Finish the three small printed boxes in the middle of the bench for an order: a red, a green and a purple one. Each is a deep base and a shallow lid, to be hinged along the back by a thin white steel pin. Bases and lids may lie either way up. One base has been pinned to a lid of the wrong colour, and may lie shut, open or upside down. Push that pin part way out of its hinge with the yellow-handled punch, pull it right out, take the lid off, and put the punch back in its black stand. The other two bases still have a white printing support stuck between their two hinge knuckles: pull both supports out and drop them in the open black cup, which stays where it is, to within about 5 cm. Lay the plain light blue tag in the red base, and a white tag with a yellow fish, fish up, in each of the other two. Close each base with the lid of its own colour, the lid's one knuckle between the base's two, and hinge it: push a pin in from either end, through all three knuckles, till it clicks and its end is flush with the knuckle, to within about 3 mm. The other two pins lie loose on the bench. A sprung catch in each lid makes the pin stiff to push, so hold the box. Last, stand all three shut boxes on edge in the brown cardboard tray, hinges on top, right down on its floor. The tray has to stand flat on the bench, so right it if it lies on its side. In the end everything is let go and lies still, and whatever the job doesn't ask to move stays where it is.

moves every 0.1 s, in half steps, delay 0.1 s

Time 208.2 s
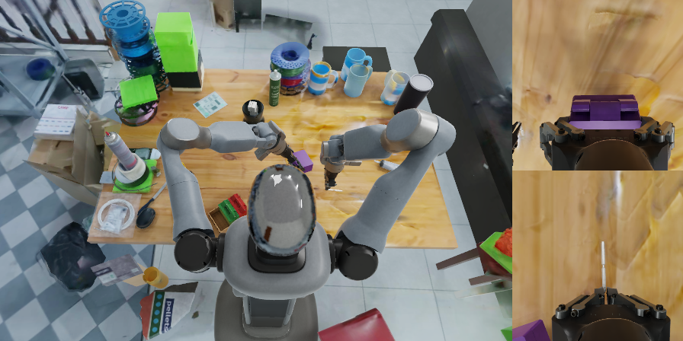C561 R572793392500600493495493400005e600644354 L547794423556582508460519590094e434688381

R455444604492556546497 L457474524466440500490e475478489
R455446600490556547497 L455474524468438500490e479468487
R455446600488556545497 L451470530470436501490
R457444602488556547497 L451474526472440499490
R453442604488560549497 L459472526474444497490
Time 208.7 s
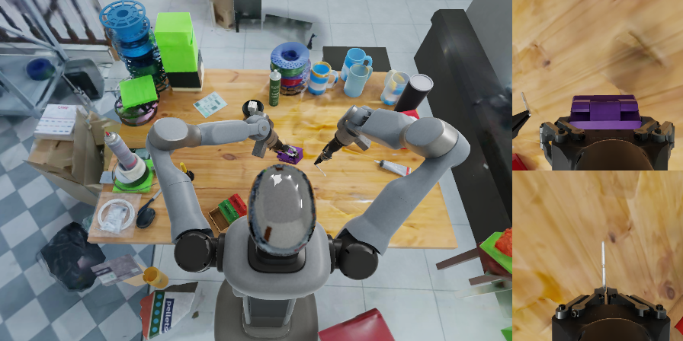C561 R559778416454589495454471416005e613654353 L535788429550586512420541543094e427685378

R457446600486558547497 L457474526474440495490
R457448594488554547497 L455472530474436495490
R458448592488554545497 L453472528476438495490
R456448588486554545497 L459470526478440495490
R454448584486552545497 L457472526478438495490
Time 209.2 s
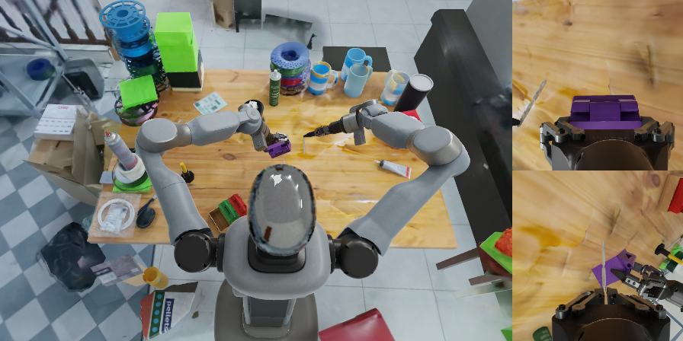C561 R547764442424562519438438452005e622666354 L523782435544588518414547482094e421682375

R456452580486552545497 L457472526478436493490
R455460566488546541497 L461474524482446493490
R455468552490538535497 L469478520486456495490
R459486520493524522497 L481484515490470496490
R462500494495512512497 L489488513494482498490
